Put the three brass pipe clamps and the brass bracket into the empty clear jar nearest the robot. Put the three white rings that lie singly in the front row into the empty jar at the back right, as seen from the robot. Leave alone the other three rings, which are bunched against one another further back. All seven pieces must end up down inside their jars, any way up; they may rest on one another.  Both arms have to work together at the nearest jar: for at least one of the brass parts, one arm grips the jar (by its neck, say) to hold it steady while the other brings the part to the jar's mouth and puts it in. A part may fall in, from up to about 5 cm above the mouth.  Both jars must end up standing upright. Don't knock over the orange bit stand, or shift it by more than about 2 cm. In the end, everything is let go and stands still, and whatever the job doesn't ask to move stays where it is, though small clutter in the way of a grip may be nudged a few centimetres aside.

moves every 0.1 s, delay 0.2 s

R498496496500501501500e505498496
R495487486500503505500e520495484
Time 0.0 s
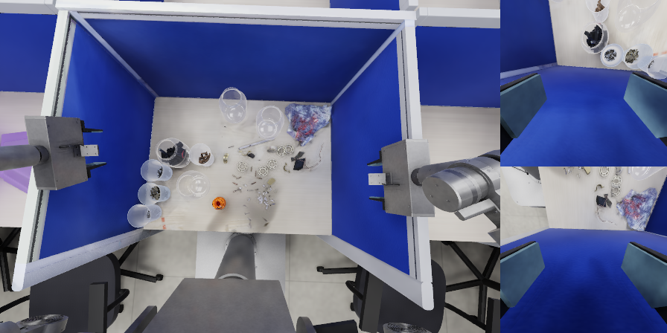C583 R580647259502600499502501600083e586546201 L392647283503596529499529404082e408550208

R490476475501504510500e537492469
R487467466503503512500e551494456
R485462459505502513500e559501448
R487463456506500512500e560510447
R490467459508498509500e555518452
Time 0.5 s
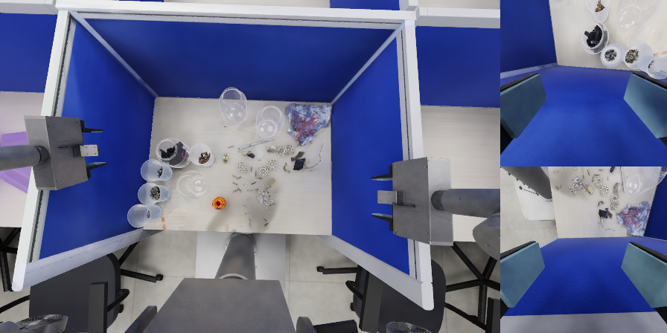C583 R575635246488599502507499600083e602545188 L392647283503596529499529404082e408550208

R494474466509497507500e547522461
R497482475508496505500e536521472
R499491485505498502500e521515485
R500497495e508506495
hold
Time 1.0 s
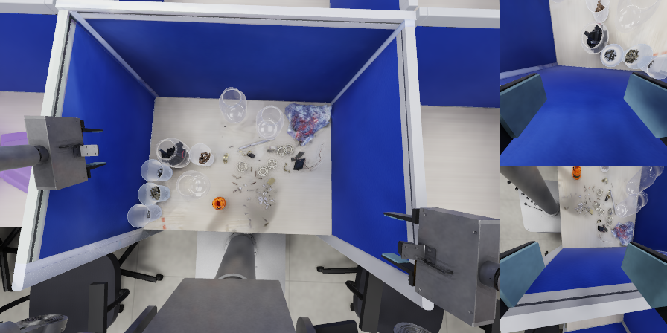C583 R571621228476596515505486599083e626552167 L392647283503596529499529404082e408550208

hold
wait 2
R501499500500500501500e503502499
R503495501501500503500e507506496
R507490503503501505500e513511492
R510486505505502507500e518516488
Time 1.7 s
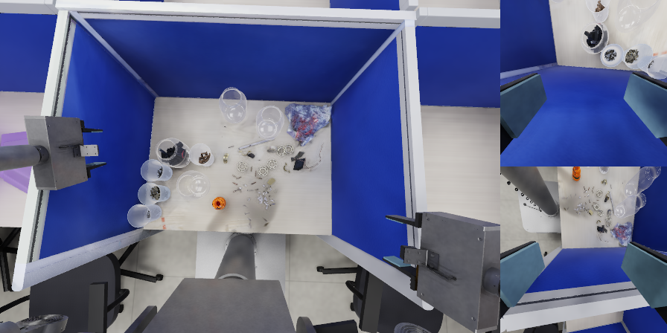C583 R572621228474595515505485599083e630556165 L392647283503596529499529404082e408550208

R512484505506502510500e522522485
R515482505507502512500e525529484
R517482505507502514500e528535486
R517483505507501516500e529541489
R516485505508499517500e528547494
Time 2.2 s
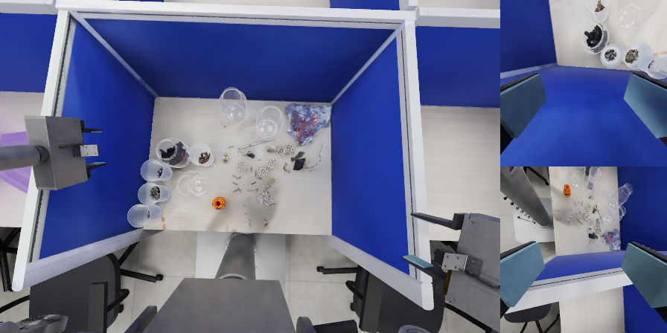C583 R580612230457586527513476596083e641569159 L392647283503596529499529404082e408550208

R514488505508497517500e526550500
R511493505506494517500e523552509
R505497506505491516500e519552519
R498501508504489515500e514551529
R489503509504486513500e509547537
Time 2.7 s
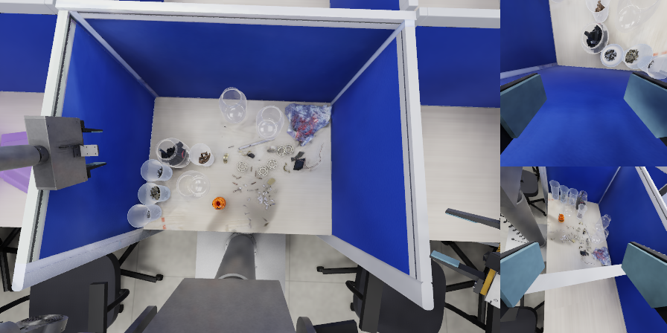C583 R587607233431565532514469594083e653593162 L392647283503596529499529404082e408550208

R480506509503483510500e502540545
R472508508503481507500e495531552
R465509506503479503500e489519554
R460509504502478498500e482508558
R458509500503477494500e477496557
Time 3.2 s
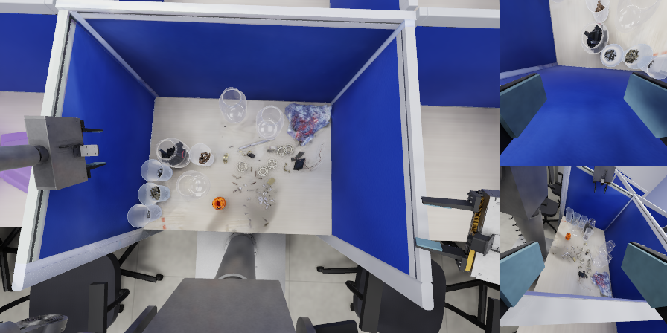C583 R576612238415552510490465593083e653611184 L392647283503596529499529404082e408550208

R457512497504476490500e472486555
R460513496505478486500e468477549
R463516495505479482500e464470544
R471515494506481480500e463464535
R477516495507483478500e461460528
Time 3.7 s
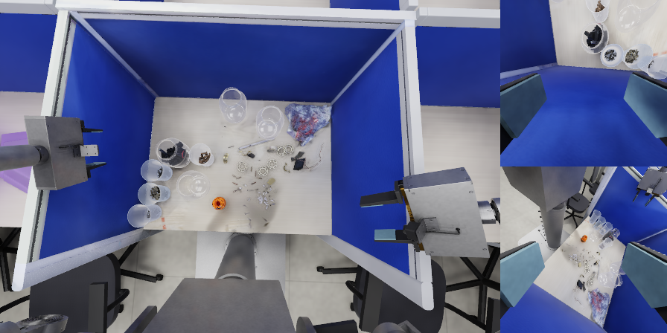C583 R555619237431570481446467577083e639605211 L392647283503596529499529404082e408550208

R485514498508486478500e462459519
R491512499509487478500e462459513
R498509502509490478500e464461507
R502506504508492479500e466464502
R504503505508494481500e470468499
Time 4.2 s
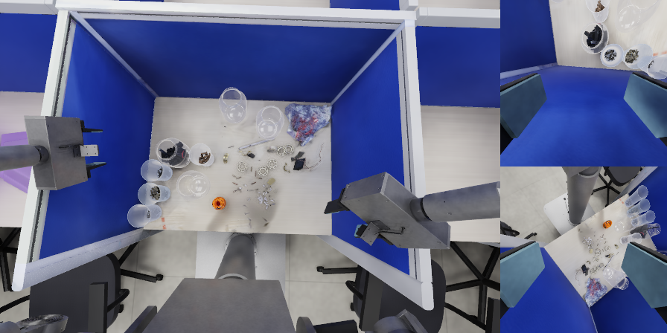C583 R548627236472594480418487556083e620585222 L392647283503596529499529404082e408550208

R506501506507496483500e474473496
R506499505506497487500e480479496
R505499504505498491500e486486496
R503499502502499495500e492492498
Re496497499
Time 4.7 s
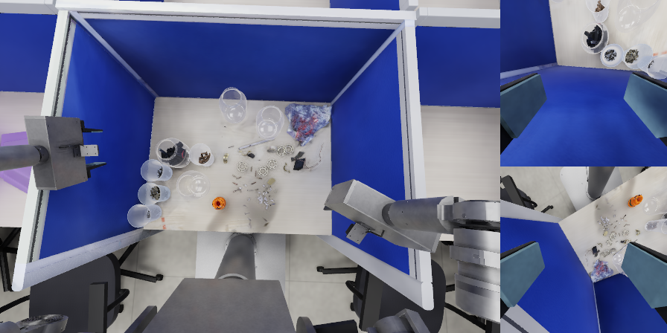C583 R551628239500600491413504549083e607572221 L392647283503596529499529404082e408550208

hold
hold
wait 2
R495506504e497502504
R484523515496501503500e488510514
R471547529493502505500e478522526
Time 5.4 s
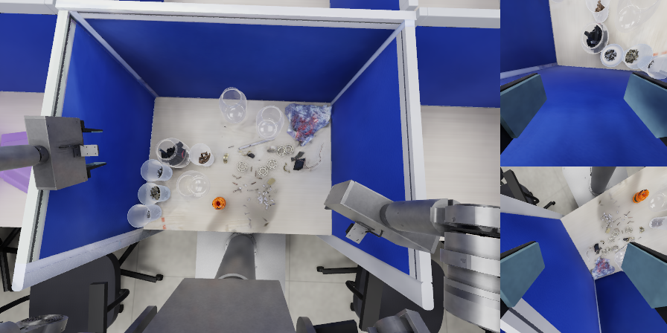C583 R551628240502600492413506549083e603573223 L392647283503596529499529404082e408550208

R464571541492503505500e468535535
R463593547494502503500e460547537
R468612549498500501500e454557535
R474625545502496499500e452565528
R481627538506491497500e449568519
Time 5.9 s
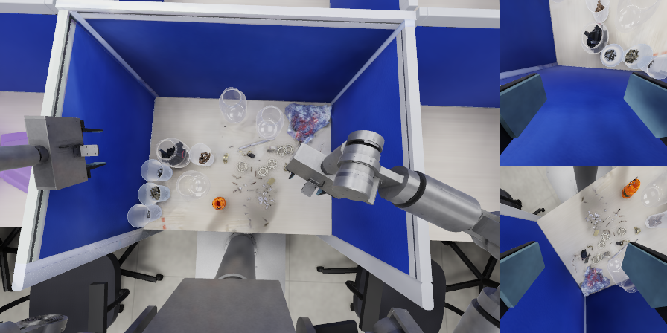C583 R533670264493598483414503551083e587591236 L392647283503596529499529404082e408550208

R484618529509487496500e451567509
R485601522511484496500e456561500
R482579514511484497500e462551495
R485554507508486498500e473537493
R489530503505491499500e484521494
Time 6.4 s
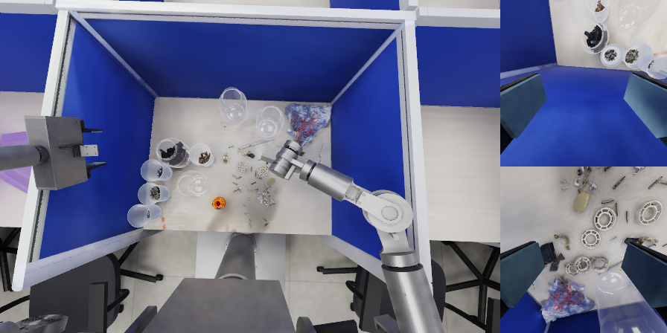C583 R523728280500600500405500530083e565621243 L392647283503596529499529404082e408550208

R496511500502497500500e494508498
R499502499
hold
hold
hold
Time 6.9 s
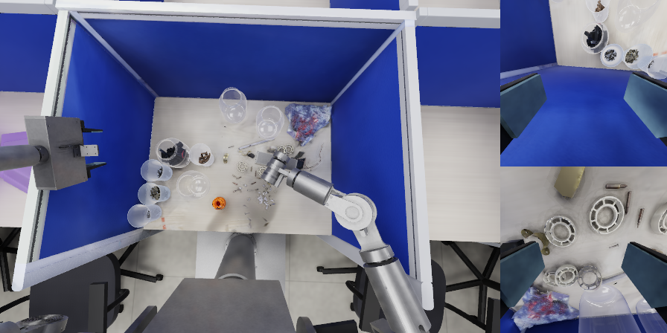C583 R520735281501600505402499522083e559629241 L392647283503596529499529404082e408550208

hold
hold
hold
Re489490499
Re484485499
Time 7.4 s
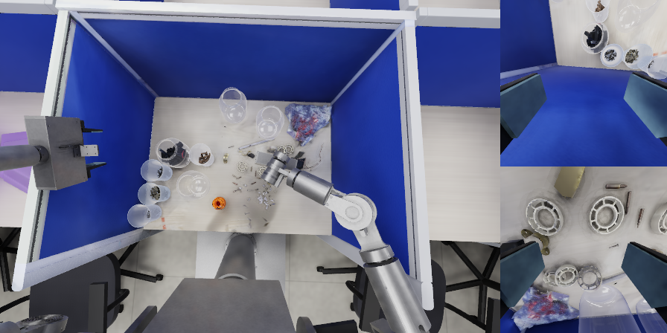C583 R520735281501600505402499522083e559629241 L392647283503596529499529404082e408550208

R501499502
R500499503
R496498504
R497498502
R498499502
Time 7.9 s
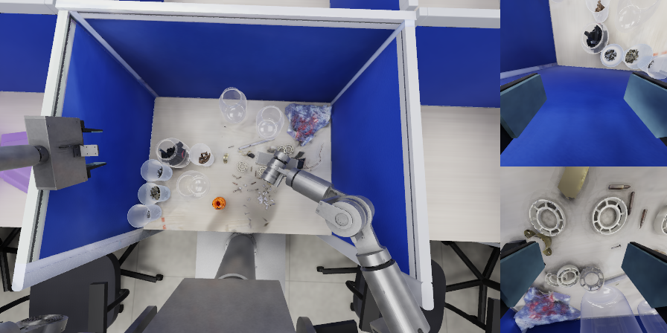C583 R521735281501600504402500522083e557626241 L392647283503596529499529404082e408550208

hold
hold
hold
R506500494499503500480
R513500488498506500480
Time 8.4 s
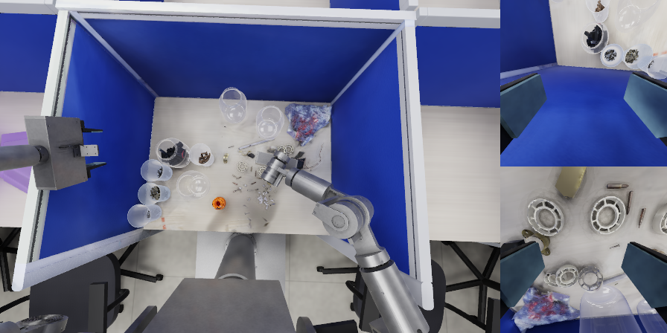C583 R521735281501600505402500522083e557625241 L392647283503596529499529404082e408550208

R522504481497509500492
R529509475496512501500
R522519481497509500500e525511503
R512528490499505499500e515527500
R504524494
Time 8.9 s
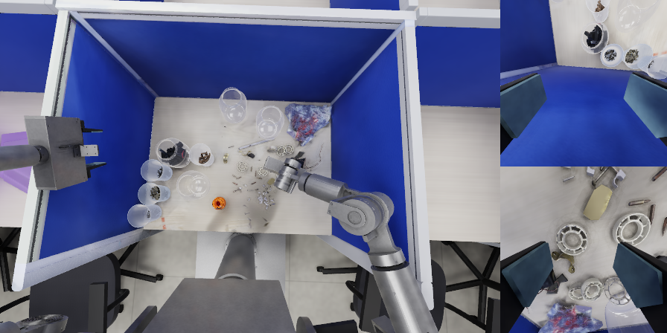C583 R531739273501600501407500536064e564623243 L392647283503596529499529404082e408550208

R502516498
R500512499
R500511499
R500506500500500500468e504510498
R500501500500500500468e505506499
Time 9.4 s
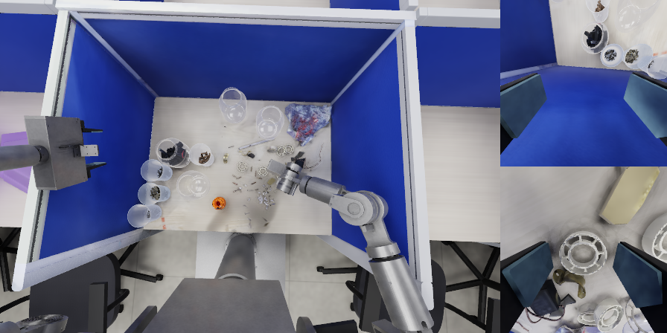C583 R532748271501600500408501539064e567631242 L392647283503596529499529404082e408550208

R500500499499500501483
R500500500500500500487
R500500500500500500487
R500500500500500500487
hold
